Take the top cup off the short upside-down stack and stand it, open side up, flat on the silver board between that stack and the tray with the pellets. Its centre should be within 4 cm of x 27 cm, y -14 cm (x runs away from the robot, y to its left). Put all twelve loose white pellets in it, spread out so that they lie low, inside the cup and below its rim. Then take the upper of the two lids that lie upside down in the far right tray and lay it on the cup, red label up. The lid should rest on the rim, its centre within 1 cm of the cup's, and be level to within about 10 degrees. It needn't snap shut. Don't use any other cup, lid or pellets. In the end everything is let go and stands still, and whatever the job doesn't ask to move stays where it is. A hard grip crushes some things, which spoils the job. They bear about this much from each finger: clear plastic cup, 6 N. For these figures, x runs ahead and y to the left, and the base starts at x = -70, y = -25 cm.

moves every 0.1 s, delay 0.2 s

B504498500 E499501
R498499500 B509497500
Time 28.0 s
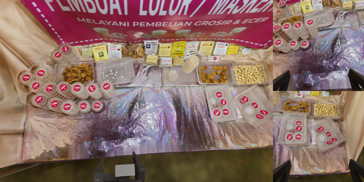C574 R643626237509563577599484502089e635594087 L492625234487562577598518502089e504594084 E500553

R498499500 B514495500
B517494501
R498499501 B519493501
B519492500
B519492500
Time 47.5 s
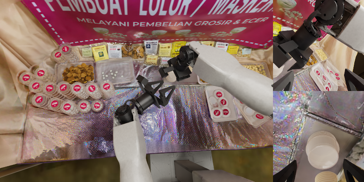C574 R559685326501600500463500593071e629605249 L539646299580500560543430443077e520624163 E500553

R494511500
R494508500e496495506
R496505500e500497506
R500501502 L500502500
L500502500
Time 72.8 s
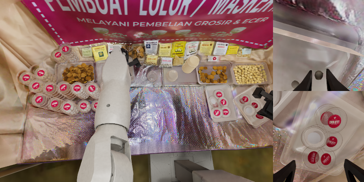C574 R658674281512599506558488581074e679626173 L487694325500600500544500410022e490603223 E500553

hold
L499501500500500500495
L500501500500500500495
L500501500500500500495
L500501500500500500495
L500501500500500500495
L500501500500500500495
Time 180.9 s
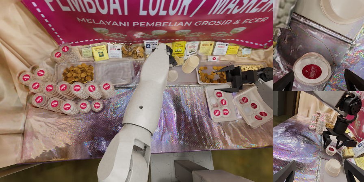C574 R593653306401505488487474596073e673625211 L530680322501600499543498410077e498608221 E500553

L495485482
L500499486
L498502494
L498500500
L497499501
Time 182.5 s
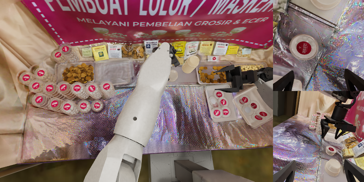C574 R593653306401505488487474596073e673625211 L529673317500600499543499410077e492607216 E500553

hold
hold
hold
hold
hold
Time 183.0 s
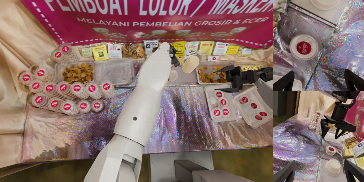C574 R593653306401505488487474596073e673625211 L529673317500600499543499410077e492607216 E500553

done
